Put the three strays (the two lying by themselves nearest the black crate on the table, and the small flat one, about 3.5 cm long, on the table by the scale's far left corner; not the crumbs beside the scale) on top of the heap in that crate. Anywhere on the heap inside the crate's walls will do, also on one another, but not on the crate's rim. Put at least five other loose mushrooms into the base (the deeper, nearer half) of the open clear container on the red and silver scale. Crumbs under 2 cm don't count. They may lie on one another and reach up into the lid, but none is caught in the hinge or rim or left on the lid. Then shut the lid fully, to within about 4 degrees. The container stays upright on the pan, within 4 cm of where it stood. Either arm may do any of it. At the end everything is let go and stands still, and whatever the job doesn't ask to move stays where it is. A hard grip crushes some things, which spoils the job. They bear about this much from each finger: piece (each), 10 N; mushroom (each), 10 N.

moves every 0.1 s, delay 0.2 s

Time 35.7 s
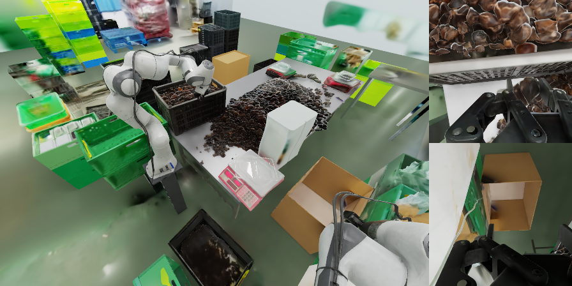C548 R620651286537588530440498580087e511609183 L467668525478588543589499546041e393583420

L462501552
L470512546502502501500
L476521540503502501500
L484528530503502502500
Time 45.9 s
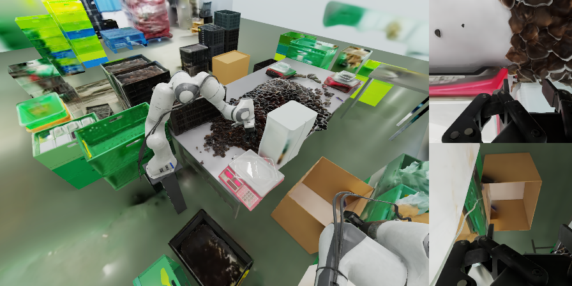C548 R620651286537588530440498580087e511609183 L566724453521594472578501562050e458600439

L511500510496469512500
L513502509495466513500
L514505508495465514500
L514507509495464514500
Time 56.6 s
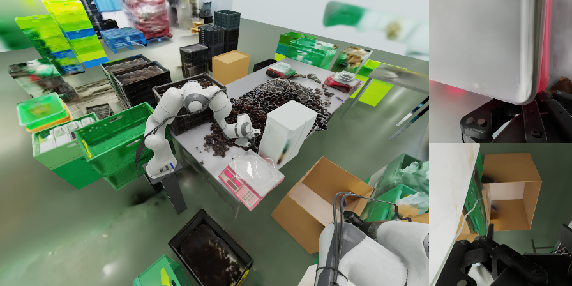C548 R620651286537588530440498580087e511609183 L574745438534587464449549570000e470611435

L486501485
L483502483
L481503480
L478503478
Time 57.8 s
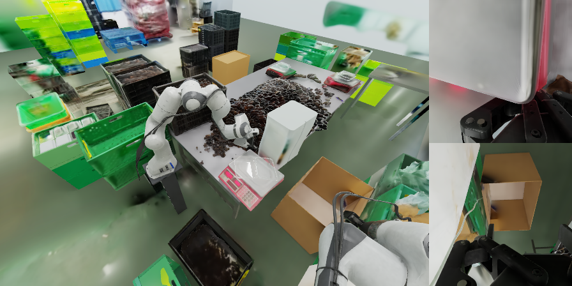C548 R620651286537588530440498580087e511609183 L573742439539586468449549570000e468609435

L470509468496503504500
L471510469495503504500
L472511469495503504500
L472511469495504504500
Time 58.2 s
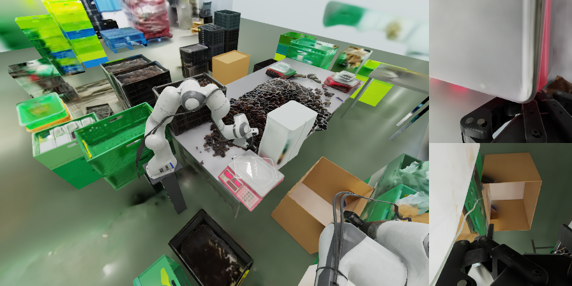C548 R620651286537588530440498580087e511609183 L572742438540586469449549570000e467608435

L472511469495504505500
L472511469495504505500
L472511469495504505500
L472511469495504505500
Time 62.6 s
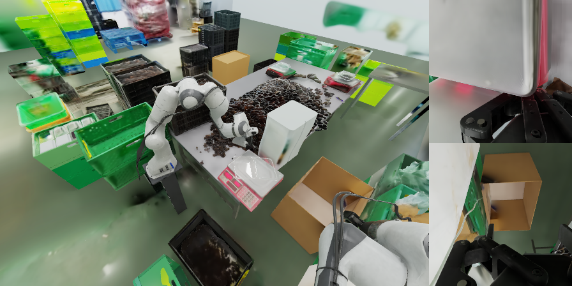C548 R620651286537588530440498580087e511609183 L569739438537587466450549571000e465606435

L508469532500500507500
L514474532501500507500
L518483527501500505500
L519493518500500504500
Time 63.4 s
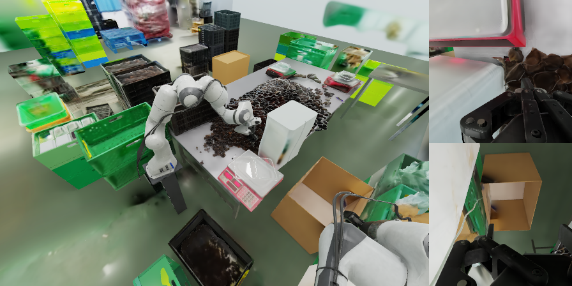C548 R620651286537588530440498580087e511609183 L570729452528590467446543572000e462604437

L518508508
L518507508
L518507507
L515507505
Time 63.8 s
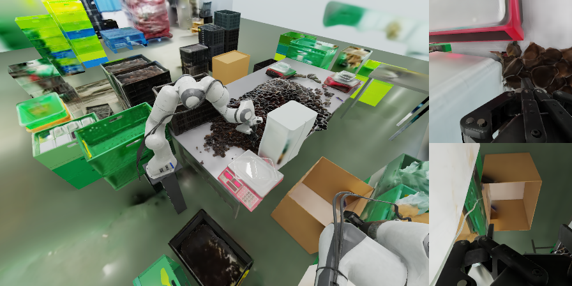C548 R620651286537588530440498580087e511609183 L573729455526591467446542573000e464606438

L513507503
L512507501
L511506501
L511506501
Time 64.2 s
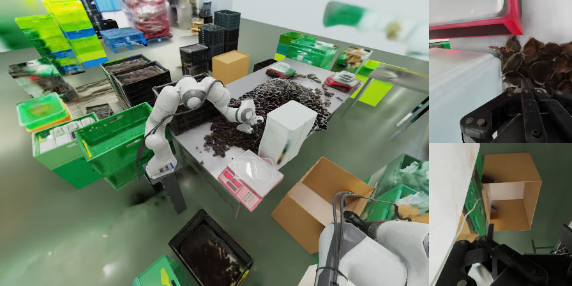C548 R620651286537588530440498580087e511609183 L574729456526591467446542573000e465607438

L510505501
L509504501
L506502500
L503500500
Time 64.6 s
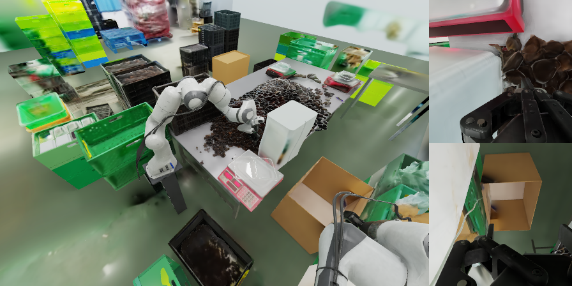C548 R620651286537588530440498580087e511609183 L575730456525591467445542573000e467609439

hold
L498498500
L498498500
L497498499
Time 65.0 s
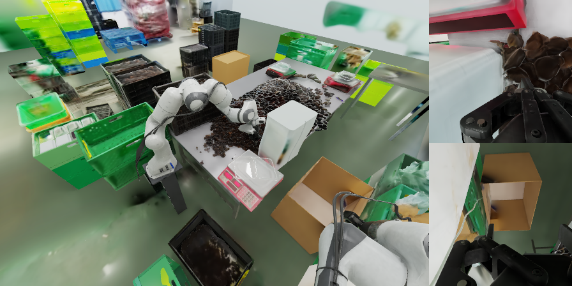C548 R620651286537588530440498580087e511609183 L577731456525591467445541573000e468610439

L497498499
L497498499
L497498499
L497498499
L497498499
L497498499
L497498499
L497498499
L497499499
L497499499
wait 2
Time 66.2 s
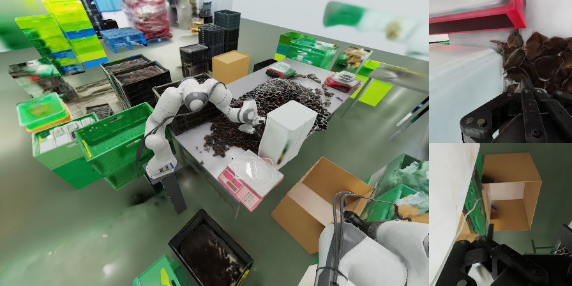C548 R620651286537588530440498580087e511609183 L577731457525591467445541573000e468610439

hold
hold
hold
hold
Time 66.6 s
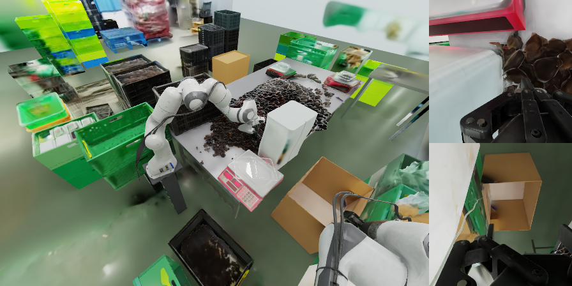C548 R620651286537588530440498580087e511609183 L576730456525591467445541573000e467609438

L496501495
L490501490500499498500
L483501481499499495500
L479500475499498491500
L485506466499498489500
L490511462499498488500
L496511471499499490500
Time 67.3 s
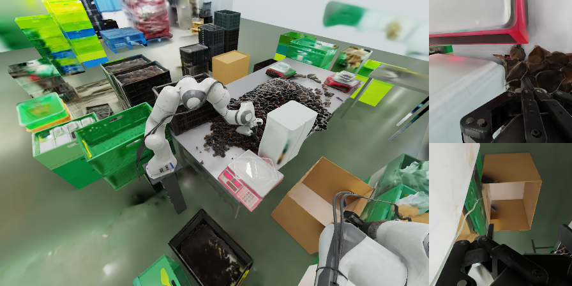C548 R620651286537588530440498580087e511609183 L572731451528590465446544571000e465607437

L501515481500499493500
L505517491501499495500
L510520495501498496500
L513525495501498497500
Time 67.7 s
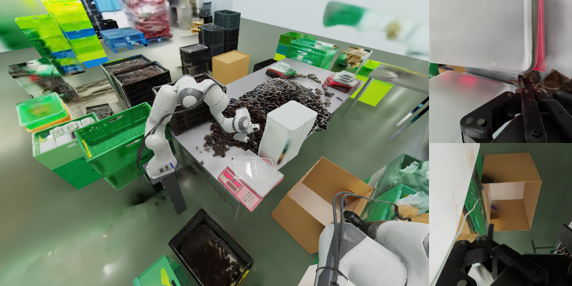C548 R620651286537588530440498580087e511609183 L570735440534587464449549571000e463605435

L513529495500499498500
L514531496500499499500
L508524495
L500521491
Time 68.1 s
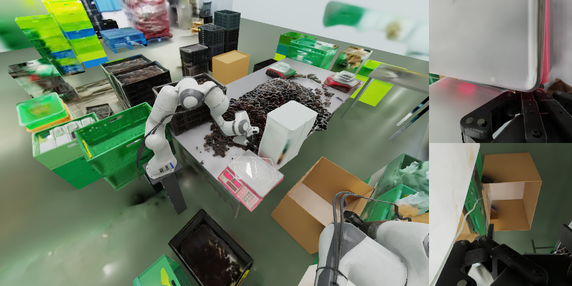C548 R620651286537588530440498580087e511609183 L570739437534587464449549571000e465606435

L493517486
L486516482
L486515482
L480515479
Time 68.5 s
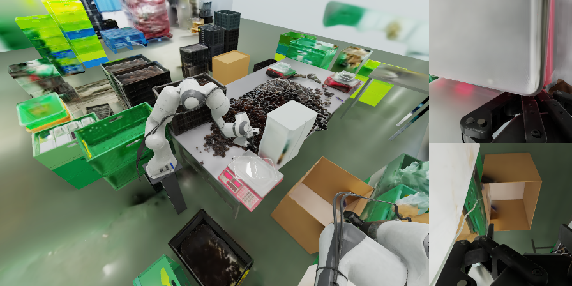C548 R620651286537588530440498580087e511609183 L571741437536587465449550570000e466607435

L476515477498502502500
L473515474497502502500
L473515474497502503500
L471515472497502504500
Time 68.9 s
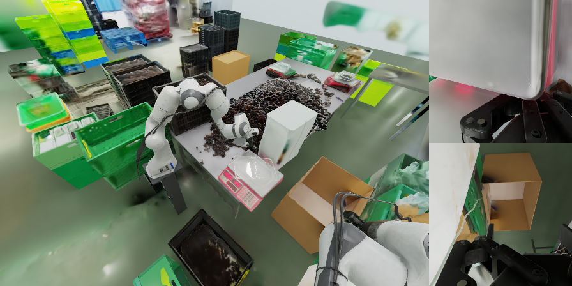C548 R620651286537588530440498580087e511609183 L571741437539586467449550570000e466607435

L468515471496503504500
L466515469496503504500
L464516467496503505500
L462516466496503505500
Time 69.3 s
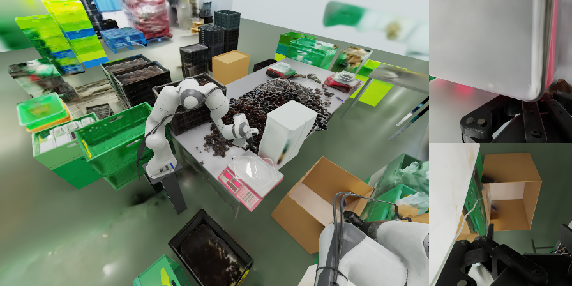C548 R620651286537588530440498580087e511609183 L571740437540586468449550570000e466607435

L463517466495504505500
L463518466495504506500
L464519467495504506500
L465520467495504506500
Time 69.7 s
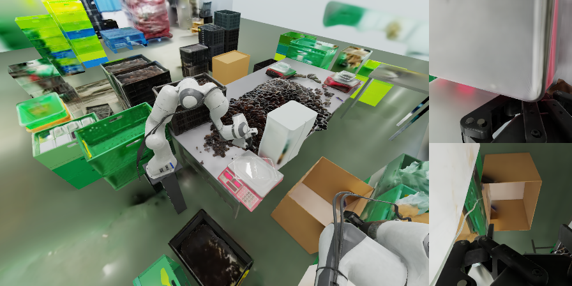C548 R620651286537588530440498580087e511609183 L570740437541586469449550570000e465606435

L465520467495504506500
L465520467495504506500
L465520467495504506500
L465520467495504506500
L463521466495504506500
L461523464495504506500
L459523463495504507500
L459523463495504507500
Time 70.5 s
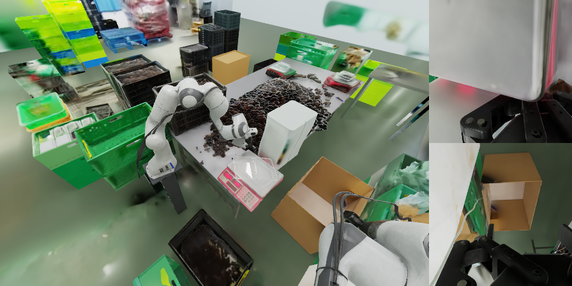C548 R620651286537588530440498580087e511609183 L570739436542586469450550570000e465606435

L459523463495504507500
L460524463494504507500
L460524463494505507500
L460524463494505507500
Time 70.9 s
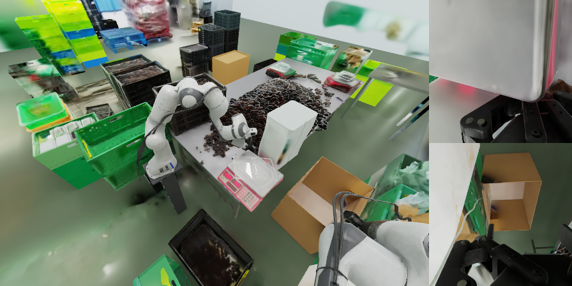C548 R620651286537588530440498580087e511609183 L570739436542585470449550570000e464606435

L460524463494505507500
L460524463494505508500
L460524463494504508500
L462518464494504508500
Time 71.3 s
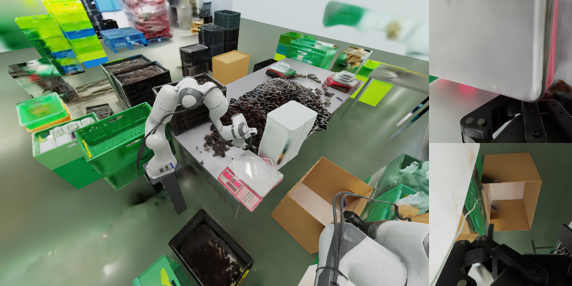C548 R620651286537588530440498580087e511609183 L570739436542585470450550570000e464606435

L464512465494504508500
L464512465494504508500
L464513465494504508500
L465515466494504508500
L466517466494504508500
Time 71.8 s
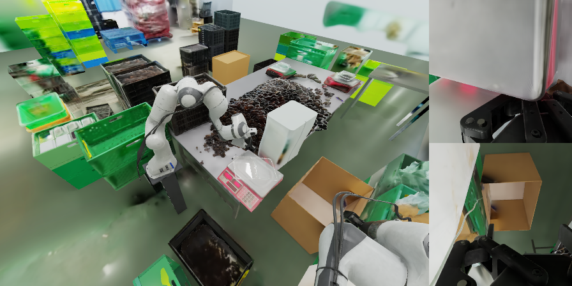C548 R620651286537588530440498580087e511609183 L569738436542585470450550570000e464605435

L467518466495504508500
L467518466495504508500
L467518466494504507500
L467518467494504507500
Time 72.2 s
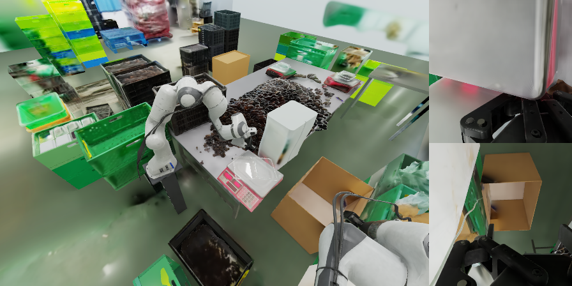C548 R620651286537588530440498580087e511609183 L569738436542585469450550571000e463604435

L465518464494504507500
L463518462494504507500
L462518461494504507500
L462518461494504507500
L500500500500500500500
hold
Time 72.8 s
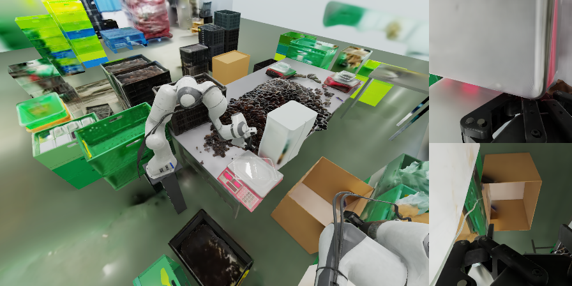C548 R620651286537588530440498580087e511609183 L569737436542585469450550571000e463604435

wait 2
L505504501496502503500
L510508503492504506500
L514514502489504507500
L517521501489503507500
L520525501490502505500
L519523500493501503500
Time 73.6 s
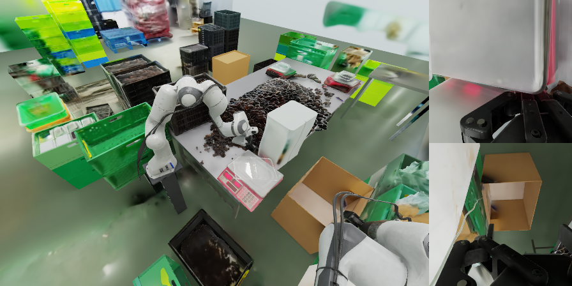C548 R620651286537588530440498580087e511609183 L569737435537585463451552570000e464605436

L517520500495500502500
L514518500497500501500
L513515500
L512515500
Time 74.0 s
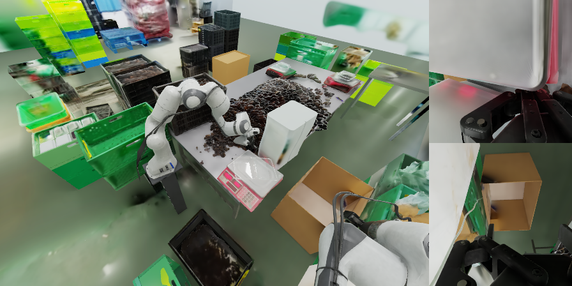C548 R620651286537588530440498580087e511609183 L571741435533584457450554568000e467609439

L511515500
L511517500
L511518500
L511518500
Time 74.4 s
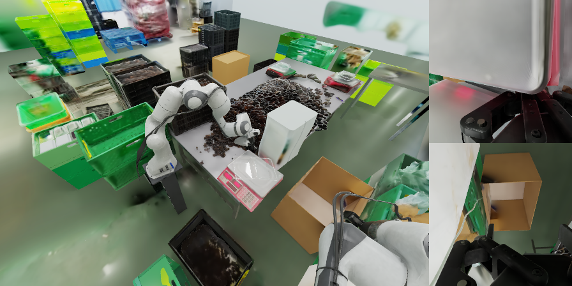C548 R620651286537588530440498580087e511609183 L572743435533584457449554567000e468611439

L511516501
L511513501
L511510501
L511508501
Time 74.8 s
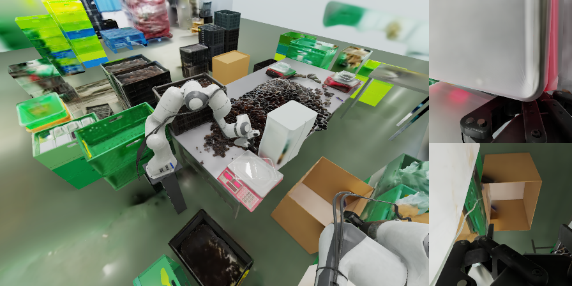C548 R620651286537588530440498580087e511609183 L572746435532584457449554567000e469612440

L511508501
L510507501
L508505501
L505504502
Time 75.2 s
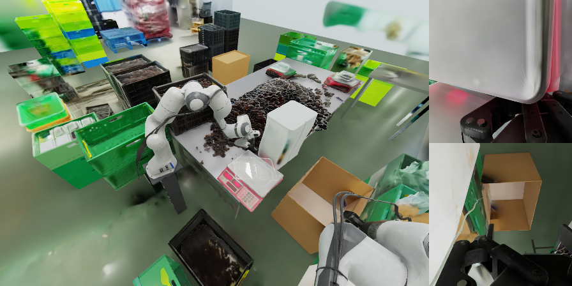C548 R620651286537588530440498580087e511609183 L573747435532584456449554567000e470613440

L500500500
L500500500
hold
hold
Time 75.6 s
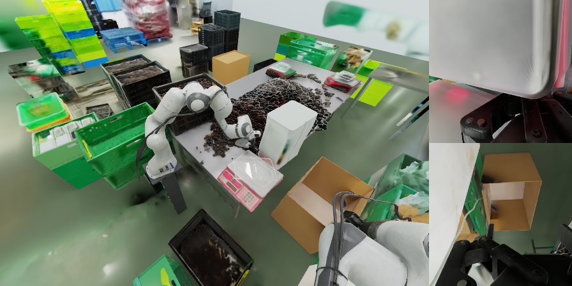C548 R620651286537588530440498580087e511609183 L574748435533584456450555567000e471615440

L498499501
L497498502
L495498504500500501500
L493498505500500502500
L492499506499500503500
L490499506499501504500
L489499507499501505500
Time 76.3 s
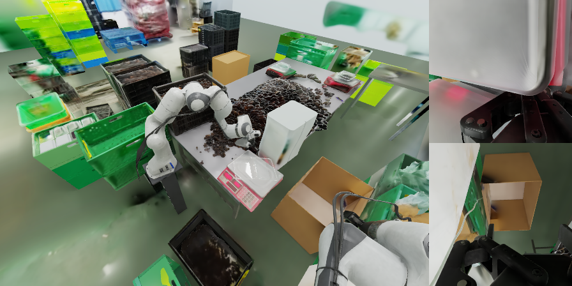C548 R620651286537588530440498580087e511609183 L574748436533584456449555567000e471615441

L488499508499501506500
L488499508500500506500
L487499508500500506500
L486499508501500505500
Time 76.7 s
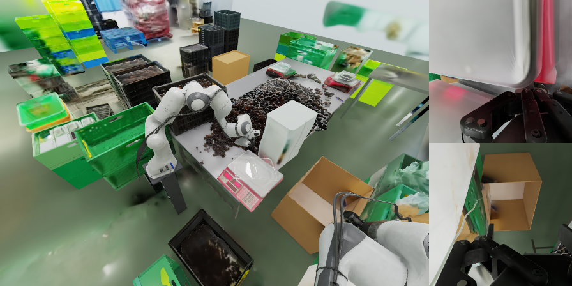C548 R620651286537588530440498580087e511609183 L573747437530584454449555567000e471615441

L485499509501500505500
L484499509501500505500
L483499510502500505500
L481499511502499505500
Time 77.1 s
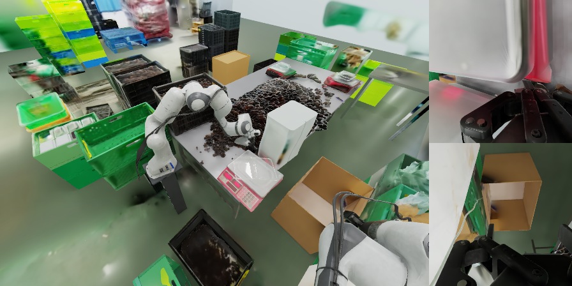C548 R620651286537588530440498580087e511609183 L572747437529584454449554567000e471615441

L480500513503499506500
L480500513503499505500
L480500512503499505500
L480500512502499505500
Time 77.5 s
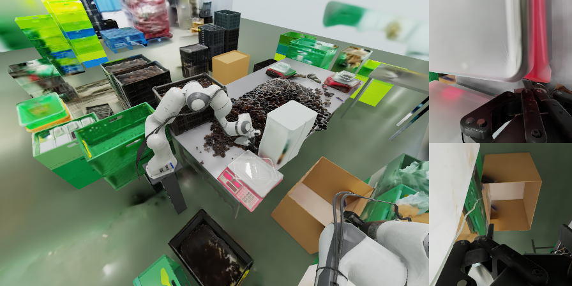C548 R620651286537588530440498580087e511609183 L572747438528584454449554567000e471615441

L480500512502499505500
L480500512502499505500
L481500512503499505500
L481500512503499505500
L481500512503499505500
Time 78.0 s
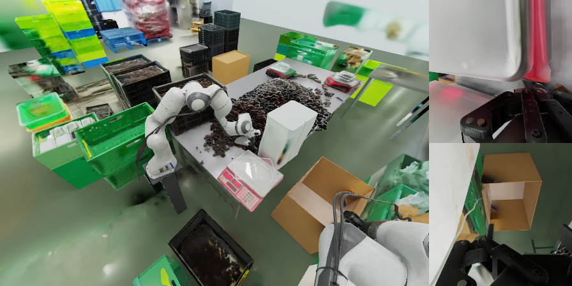C548 R620651286537588530440498580087e511609183 L572747438528584454449554567000e471615441

L490499505502498502500
L499498499502498499500
L498492502502498499500
L497486506502497499500
L495477513503497499500
L494468519504497498500
L494468522504497499500
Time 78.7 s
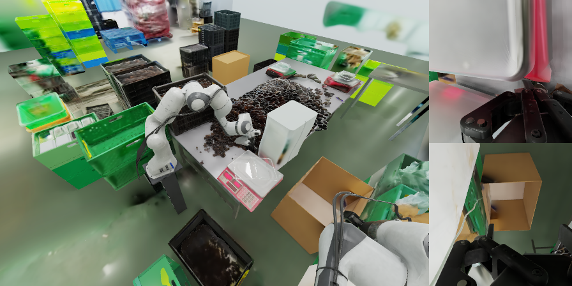C548 R620651286537588530440498580087e511609183 L572747438528584454449554567000e471614441

L493472521504498500500
L493477519503498500500
L495480519502498501500
L496481519502497501500
